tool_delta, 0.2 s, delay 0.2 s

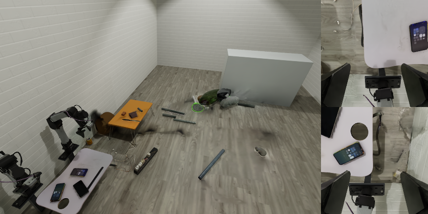R -832 1035 573, 45 88 -15, -29 -1 -96, 87. L -675 1039 1095, 44 89 -14, -30 0 -95, 87. Camera 1611, 0 56 83, 100 0 0

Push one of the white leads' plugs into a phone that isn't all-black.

R496468521502491497500 L494477536499499499491
